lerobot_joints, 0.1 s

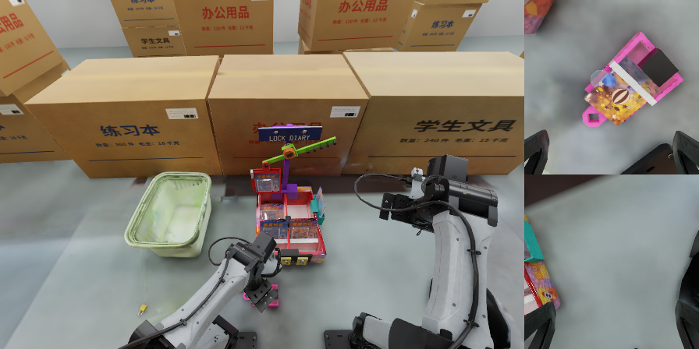R joints -24 75 95 -83 -1 -2, 250 -309 296, 42 -17 -89, -37 -93 0, 97. L joints -33 65 42 -65 2 15, 136 105 74, 1 -6 -100, -74 -67 3, 97. Camera -71 69 822, 68 1 -73, -1 -100 -2
{"right_j1.pos": -23.8, "right_j2.pos": 75.3, "right_j3.pos": 94.9, "right_j4.pos": -82.6, "right_j5.pos": -0.8, "right_j6.pos": -1.9, "right_grip.pos": 99, "left_j1.pos": -32.9, "left_j2.pos": 64.7, "left_j3.pos": 42.0, "left_j4.pos": -65.1, "left_j5.pos": 2.2, "left_j6.pos": 15.0, "left_grip.pos": 99}

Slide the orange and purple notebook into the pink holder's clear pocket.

{"right_j1.pos": -23.8, "right_j2.pos": 75.3, "right_j3.pos": 94.9, "right_j4.pos": -82.6, "right_j5.pos": -0.8, "right_j6.pos": -1.9, "right_grip.pos": 100, "left_j1.pos": -38.7, "left_j2.pos": 64.1, "left_j3.pos": 41.3, "left_j4.pos": -63.4, "left_j5.pos": -2.7, "left_j6.pos": -6.5, "left_grip.pos": 100}
